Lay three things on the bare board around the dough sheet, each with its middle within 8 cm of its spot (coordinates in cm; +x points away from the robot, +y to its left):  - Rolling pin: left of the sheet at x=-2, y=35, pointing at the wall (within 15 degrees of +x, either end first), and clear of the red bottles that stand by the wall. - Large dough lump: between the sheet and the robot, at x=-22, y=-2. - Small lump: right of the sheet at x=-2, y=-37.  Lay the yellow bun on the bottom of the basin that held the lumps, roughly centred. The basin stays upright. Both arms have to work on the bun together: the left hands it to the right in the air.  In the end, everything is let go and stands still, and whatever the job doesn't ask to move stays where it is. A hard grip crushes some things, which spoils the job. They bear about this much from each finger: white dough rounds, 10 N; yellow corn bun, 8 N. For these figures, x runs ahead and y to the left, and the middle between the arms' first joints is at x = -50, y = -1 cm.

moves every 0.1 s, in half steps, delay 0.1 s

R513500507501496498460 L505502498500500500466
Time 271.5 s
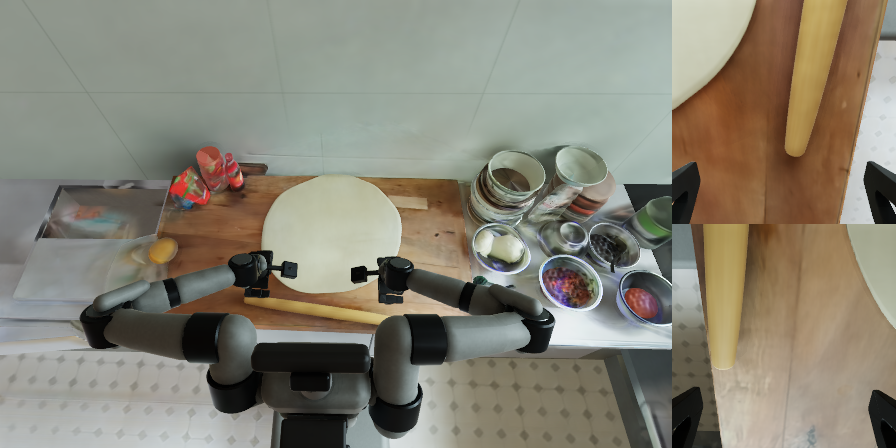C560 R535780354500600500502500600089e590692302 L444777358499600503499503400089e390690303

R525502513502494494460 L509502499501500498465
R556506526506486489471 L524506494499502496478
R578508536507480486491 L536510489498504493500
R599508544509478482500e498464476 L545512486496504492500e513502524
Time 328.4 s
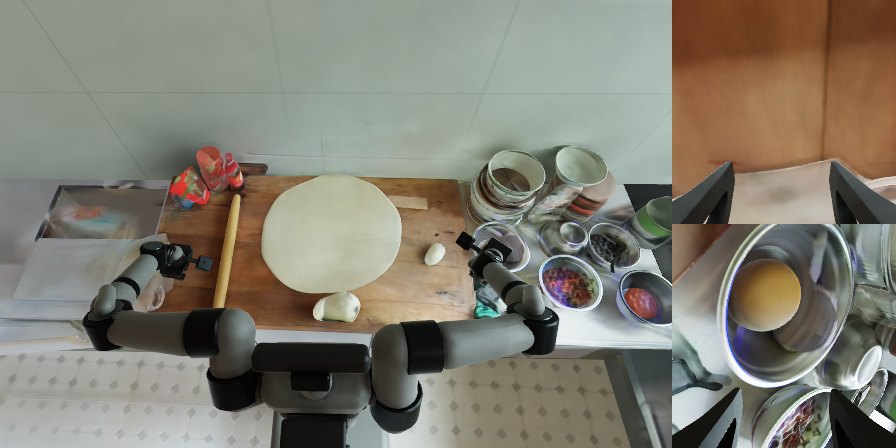C560 R620781384541576550548435558046e589686299 L373798376489599501488500401050e388696303

L488534504500476489500
L489550502497468484500
L489550502496472486500
L492544499497480490500
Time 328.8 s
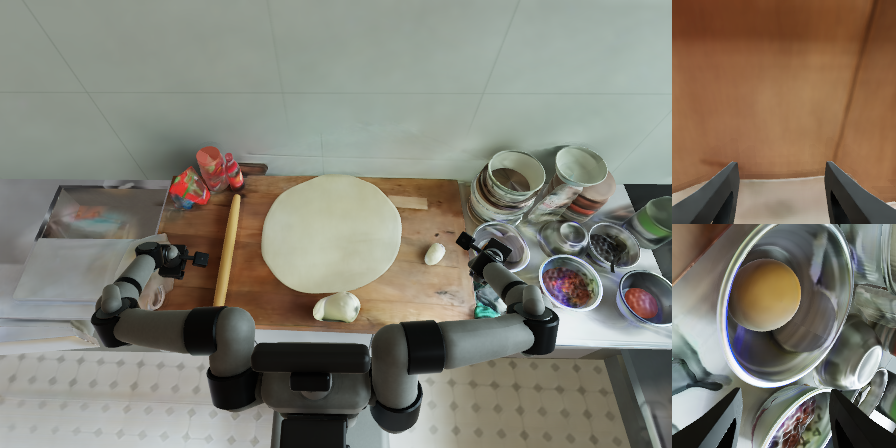C560 R620781384541576550548435558046e589686299 L370804378496600501503501400046e389701306

L492532497498490493500
L492524497
L489514496
L488508498
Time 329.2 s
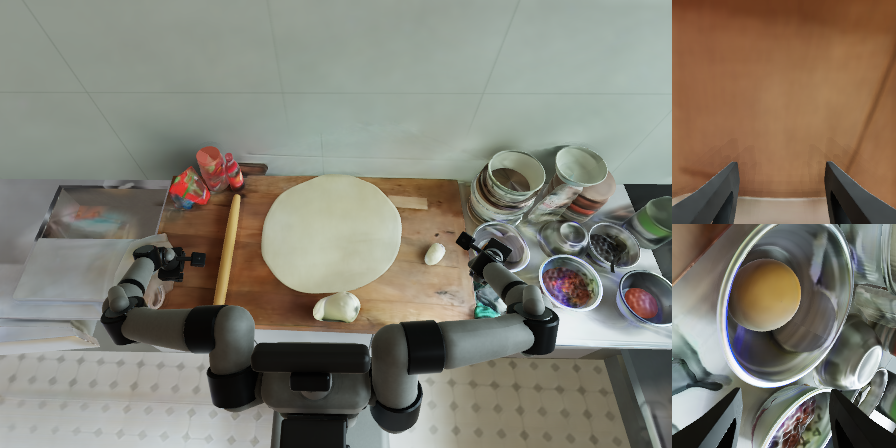C560 R620781384541576550548435558046e589686299 L367809378499600501511501401046e390706308

L482504498
L480502497
L479504495
L482504496
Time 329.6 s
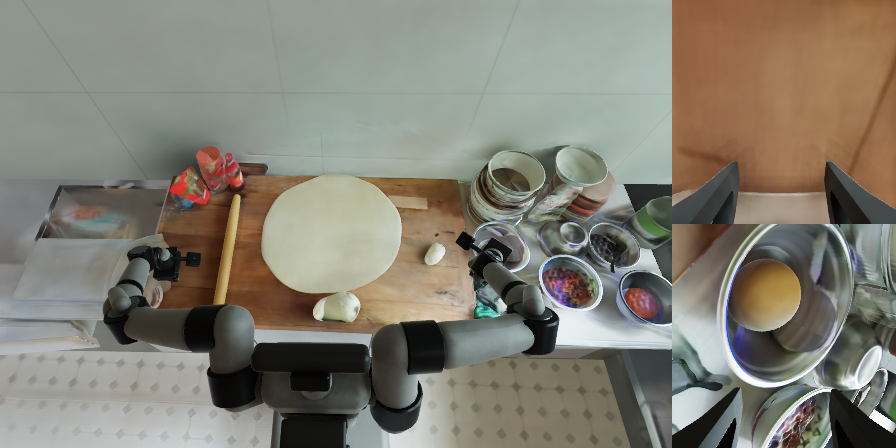C560 R620781384541576550548435558046e589686299 L363809379499600502511502401046e390708309

L482504496
L482504496
L487504495
L493506495
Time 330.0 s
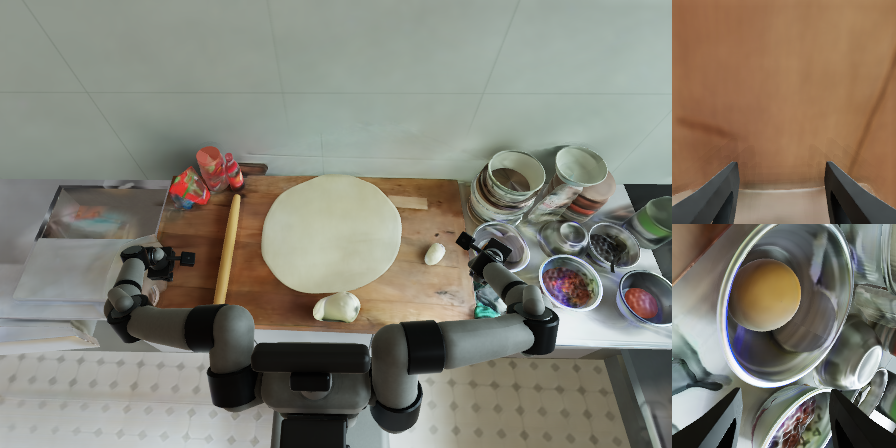C560 R620781384541576550548435558046e589686299 L358809379499600502511502401046e391710311

L506502496
L514496496
L527476497498502499540
L533460497499500502540
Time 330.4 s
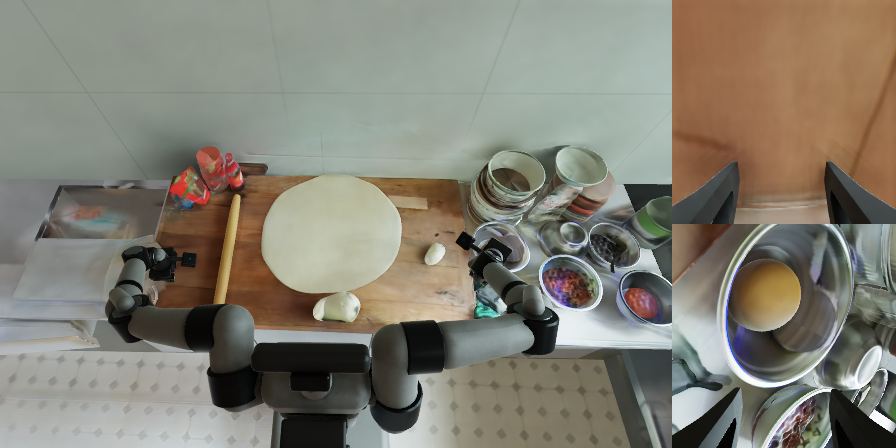C560 R620781384541576550548435558046e589686299 L361810378501600500509500400053e391709310

L533432503501498503532
L537420503502498501512
L540418500
L541420498
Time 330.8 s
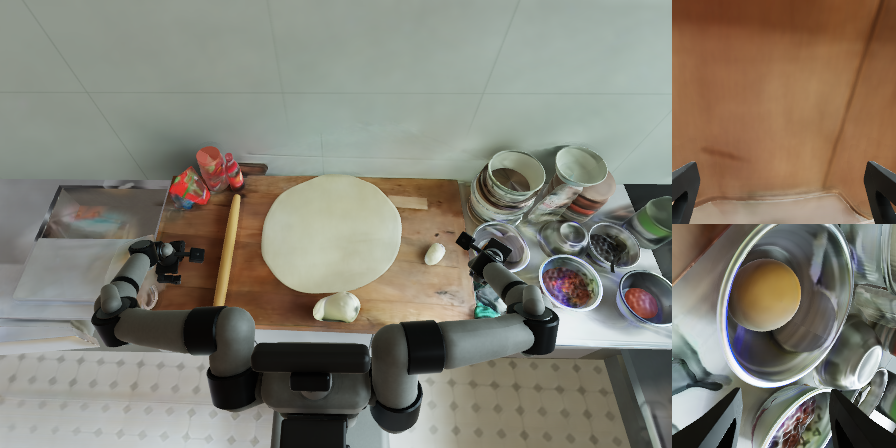C560 R620781384541576550548435558046e589686299 L370799378501600500508500400089e389699306

L530438498
L520456498
L506480494
L501494492
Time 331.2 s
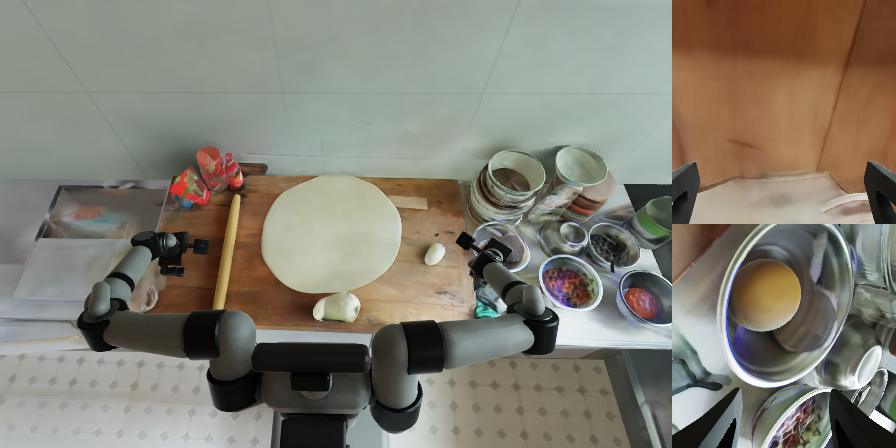C560 R620781384541576550548435558046e589686299 L376788380500600502508502400089e388691302

L501500492
L498500493
L500502494
L499500496
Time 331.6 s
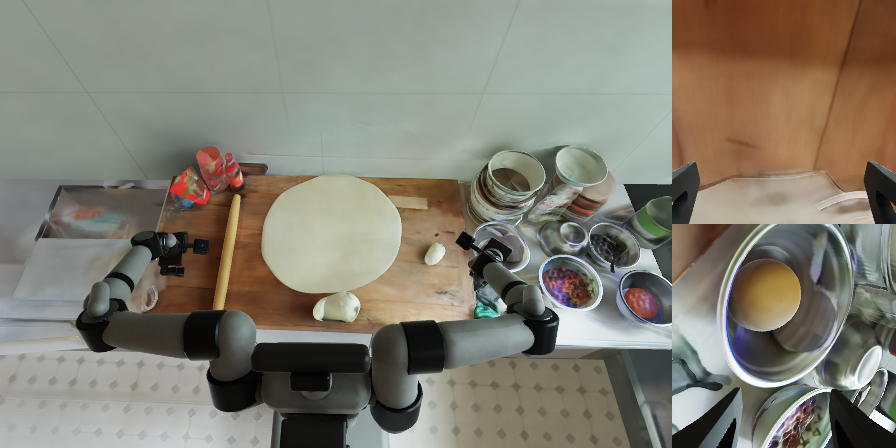C560 R620781384541576550548435558046e589686299 L376788379500600501508501400089e388691301

L497500497
hold
hold
hold
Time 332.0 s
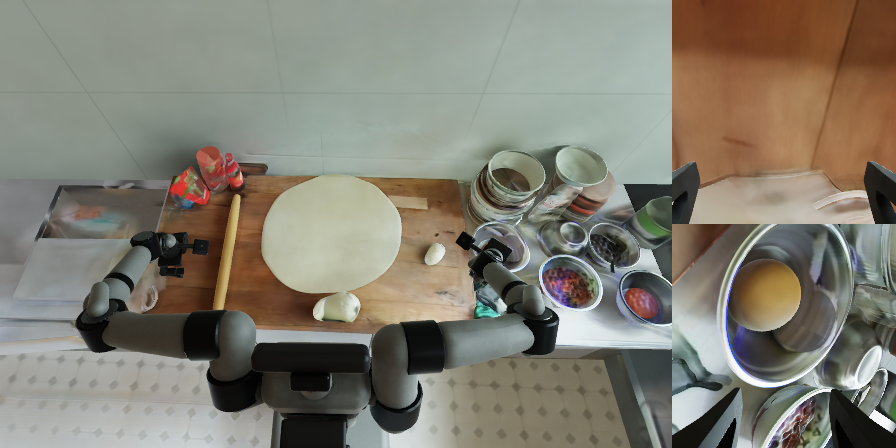C560 R620781384541576550548435558046e589686299 L376788379500600501509501400089e388691301

hold
hold
hold
hold
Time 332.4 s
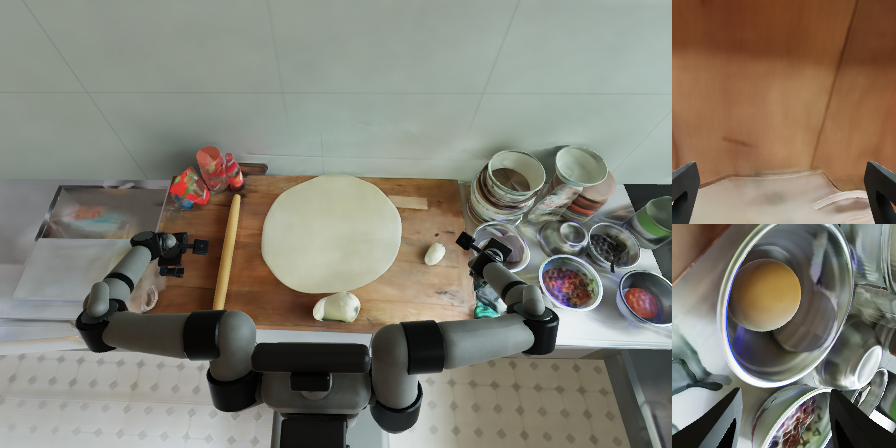C560 R620781384541576550548435558046e589686299 L376788379500600501509501400089e388691301

hold
hold
hold
hold
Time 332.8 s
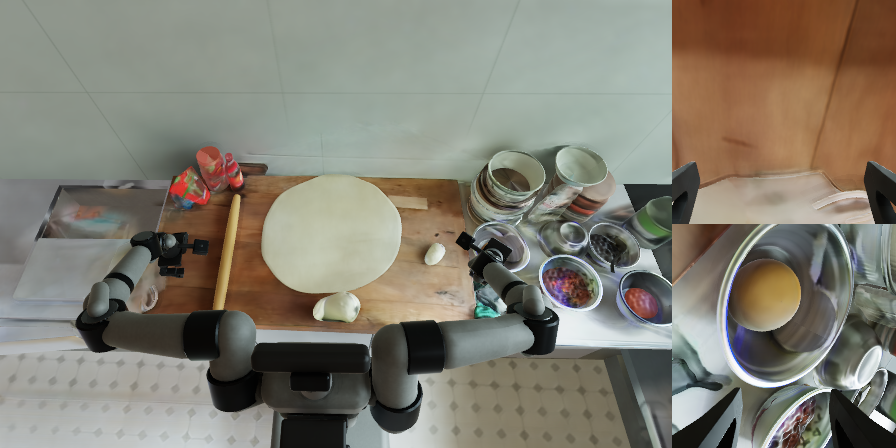C560 R620781384541576550548435558046e589686299 L376788379500600501509501400089e388691301

hold
hold
hold
hold
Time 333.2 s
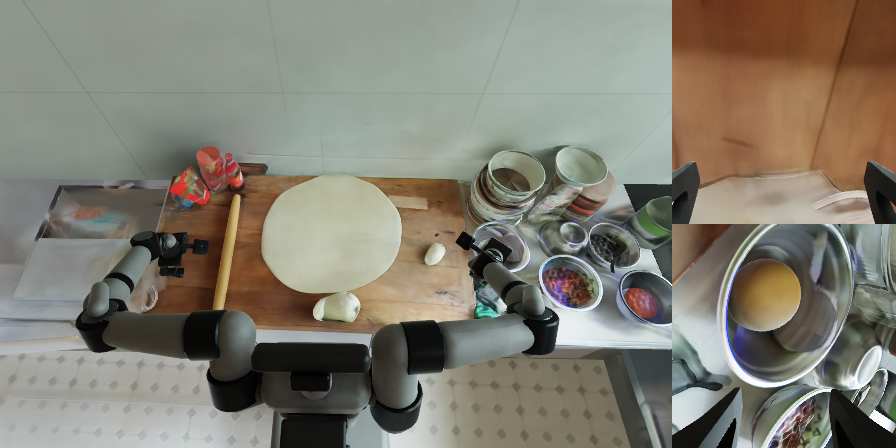C560 R620781384541576550548435558046e589686299 L376788379500600501509501400089e388691301

done
